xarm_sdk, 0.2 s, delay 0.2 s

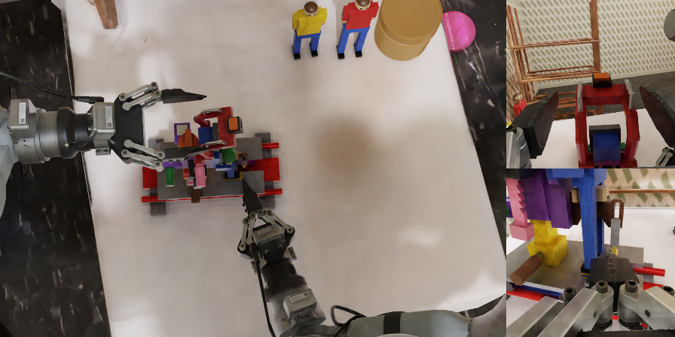R 392 -27 86, 98 9 -17, 9 -100 -1, 0. L 441 17 295, -18 -98 -1, -98 18 -1, 68. Camera 107 33 1359, 23 -6 -97, -25 -97 0
right.set_servo_cartesian([391.9, -27.5, 85.9, -176.2, -80.1, 1.2])
right.set_gripper_position(0)
left.set_servo_cartesian([441.0, 16.6, 294.6, -128.7, -89.2, -151.6])
left.set_gripper_position(580)

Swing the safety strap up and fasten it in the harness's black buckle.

right.set_servo_cartesian([391.9, -27.5, 85.9, -176.6, -80.1, 1.6])
left.set_servo_cartesian([436.3, 10.0, 295.0, -121.8, -89.0, -158.8])
left.set_gripper_position(39)
